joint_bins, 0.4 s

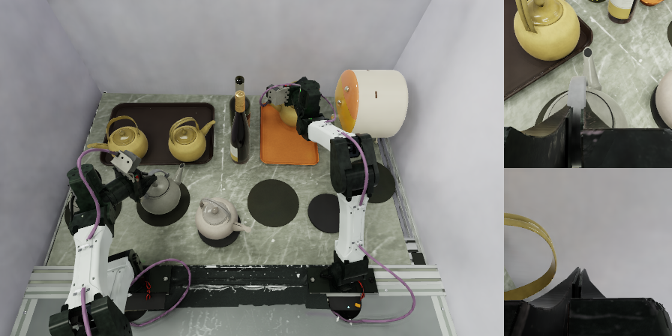R joints 13 127 89 29 4 -89, 641 -214 195, 98 14 -14, 14 1 99, 0. L joints 18 43 24 -8 53 21, 258 258 165, 77 -58 -27, -59 -80 2, 5. Camera -171 -6 925, 52 -3 -85, -1 -100 3

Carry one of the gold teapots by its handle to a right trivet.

127 132 156 66 125 128 0 126 130 118 141 127 127 0
